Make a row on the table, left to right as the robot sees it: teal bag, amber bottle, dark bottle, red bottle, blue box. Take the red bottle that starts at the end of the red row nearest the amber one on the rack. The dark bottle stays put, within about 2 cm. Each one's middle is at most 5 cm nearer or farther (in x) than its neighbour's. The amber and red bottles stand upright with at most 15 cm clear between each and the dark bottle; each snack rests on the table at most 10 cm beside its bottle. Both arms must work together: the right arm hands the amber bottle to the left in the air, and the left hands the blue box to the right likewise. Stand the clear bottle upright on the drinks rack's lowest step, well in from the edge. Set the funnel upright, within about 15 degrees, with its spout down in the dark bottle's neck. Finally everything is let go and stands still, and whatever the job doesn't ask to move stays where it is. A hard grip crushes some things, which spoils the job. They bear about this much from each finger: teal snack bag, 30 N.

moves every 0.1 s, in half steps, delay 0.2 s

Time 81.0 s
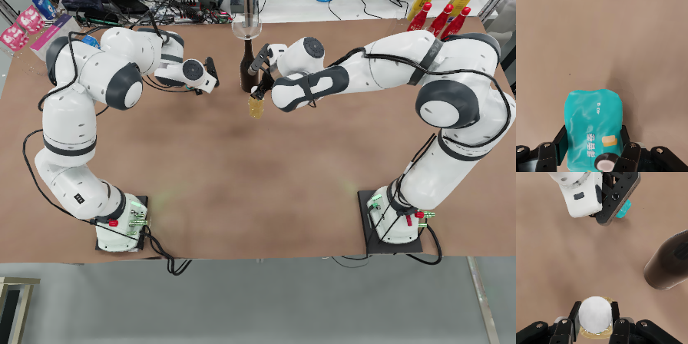C568 R498738430454586522543499590036e604625353 L428780477481582553528557422057e404644373

R476502485499492497490 L507510495
R477502483499494497490 L506510497
R482502483496494498490 L505508496
R487502486e501502507 L506508494
R493502487 L506506494
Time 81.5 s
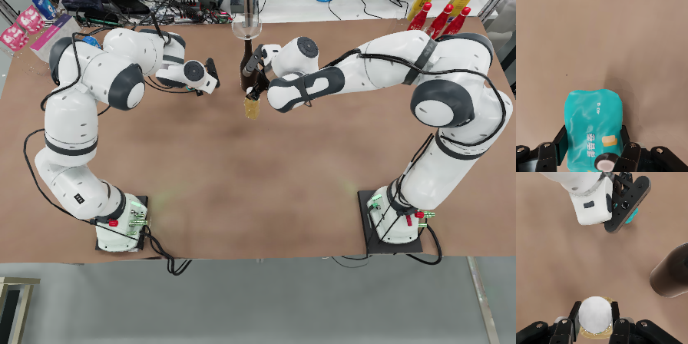C568 R494739429454586521540499592036e602626354 L428781477480582553528557423057e405645374

R497502489 L506504494
R500502491 L506504494
R500500491 L507504495
R501500494 L505504496
R501498494 L502502496
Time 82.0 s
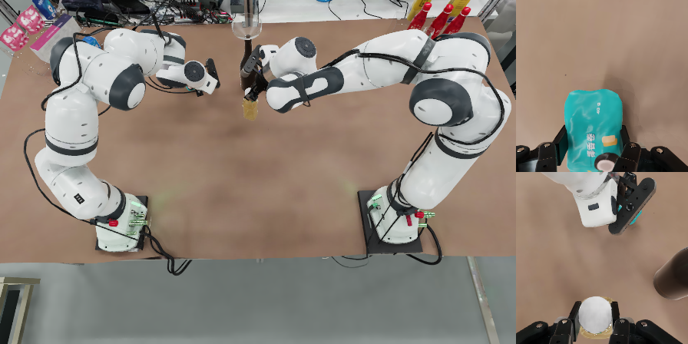C568 R493739428454587519539500592036e602626355 L428781477480583553528556423057e405645374

hold
hold
hold
hold
hold
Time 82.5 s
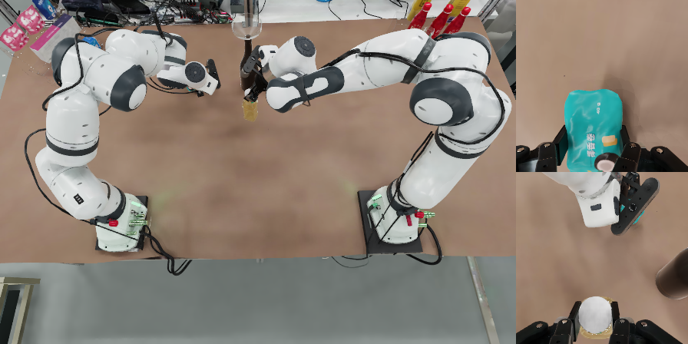C568 R492739428454587519539500592036e602626355 L428781477480582553528557423057e406645373

hold
hold
hold
hold
L499500497497500501512
L499500497497500501512
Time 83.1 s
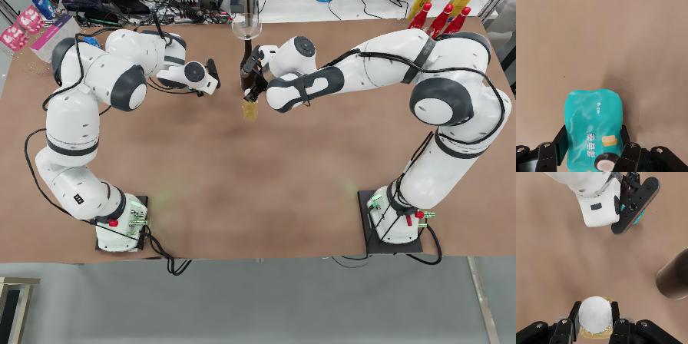C568 R492739428454587519539500592036e602626355 L429782477481583553529556423057e406645373

L499500497499502502510
hold
hold
hold
hold
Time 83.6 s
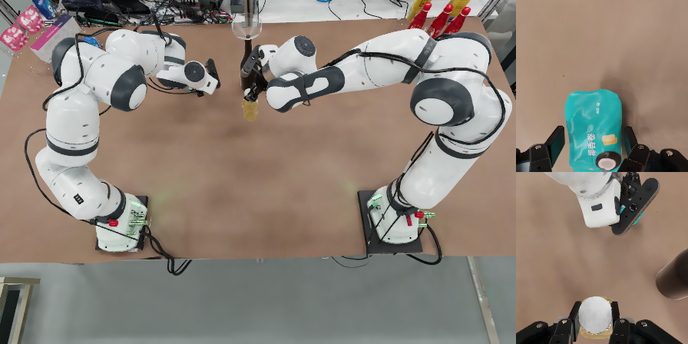C568 R492738428454587519539500592036e602626355 L428782476481583552529556422069e406645373

hold
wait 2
L501492498499502497500
L501484494498504495500
L508466481496510486500
L511448470494514481500
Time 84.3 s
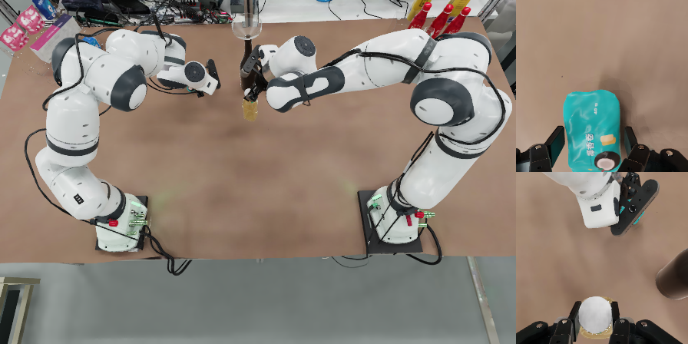C568 R492739428454587519539501592036e602626355 L429782476482583552528555422069e404644373

L517428455490522472500
L524412442486528466500
L540412433484532462519
L552414428481532458519
L554430431483530464517
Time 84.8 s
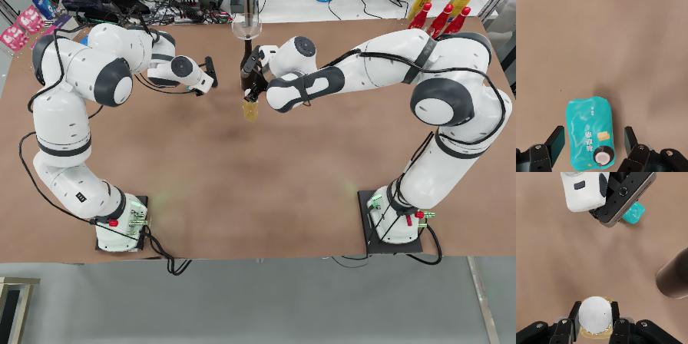C568 R493739427454587519539501592036e602626354 L435773470502588548524546415071e395638371

L540448446487522473507
L536460453490520477500
L527470467491514482500
L525476475492512485500
L530474473490514481500
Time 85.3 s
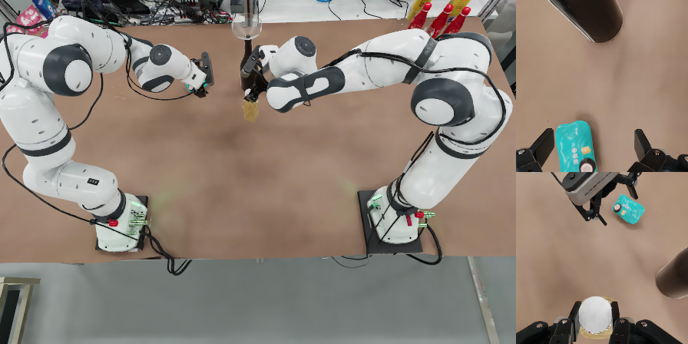C568 R493739427454587519539500592036e602626354 L445763460525589538516535408088e378632370

L525478479491512484500
L537474472485516481500
L534480479486514484500
L548472473483518477500
L560468468480524474500
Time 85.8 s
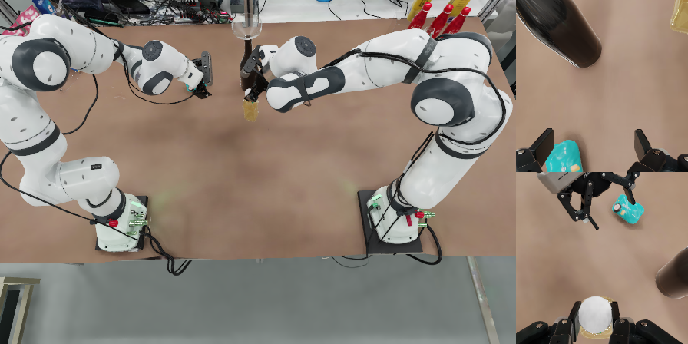C568 R493739428454587519539500592036e602626354 L451758453537588530508529405088e366632372

L554470474481520476500
L560464475478522473500
L568458475477524470500
L560460484478520473500
L566456483476522472500
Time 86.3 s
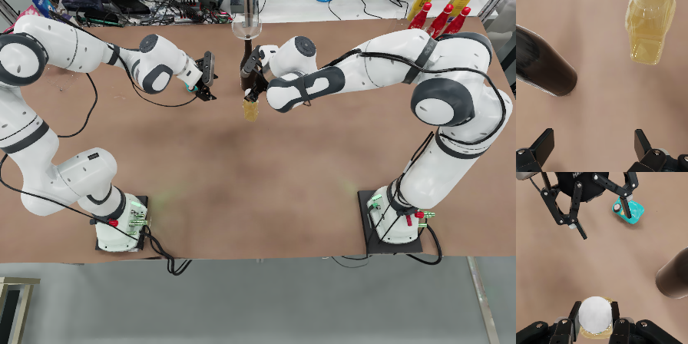C568 R493739428454587519539500592036e602626354 L460753444549586514493519402088e352638377

L569452480475526471500
L558456488477522474500
L557454490477520474500
L550458490476520476500
L548460491477518479500
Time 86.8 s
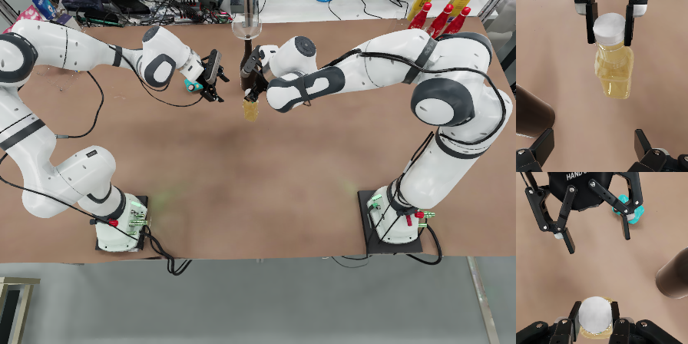C568 R493739428454587519539500592036e602626354 L472747436560580493477510403088e341650384

L538466500481514481500
L534470504483510484500
L528474506484508487500
L528476508485508490500
L527478510487506491500
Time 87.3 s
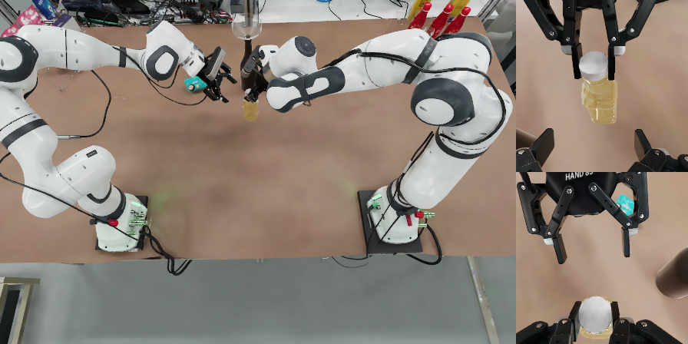C568 R493739428454587519539500592036e602626354 L477743432565574481466505406088e337659389

L526480511489504492500
L523480512489504492500
L521482511488504493500
L520482513488504493500
L516484517489500494500
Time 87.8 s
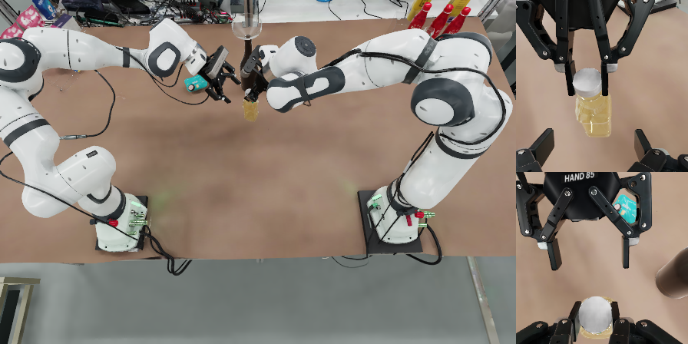C568 R493739428454587519539500592036e602626354 L480741429566571474461503408088e337663391

L512488520491498495500
L508490523492498498500
L507490522492496498500
L506490523494496499500
L507490522494496499500
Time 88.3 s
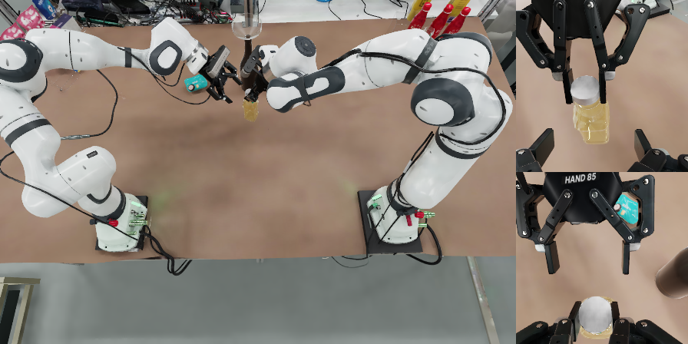C568 R493739428454587519539500592036e602626354 L482740429567569472460502408088e337665393

L506494519496498500500
L504496514
L503500508
L501504503
L497506501
